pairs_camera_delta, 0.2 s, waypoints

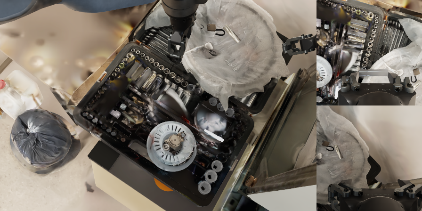R 356 -156 799, 11 -17 98, 96 -23 -15, 103. L 63 -141 839, 10 34 94, 34 -90 29, 66. Camera 870, 15 -33 -93

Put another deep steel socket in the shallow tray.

R: position x=+0 y=+0 z=+0 rotation rx=-0.1 ry=+0.0 rz=+0.0 | L: position x=-19 y=+24 z=+18 rotation rx=-1.6 ry=+0.0 rz=+4.0 grip=-20
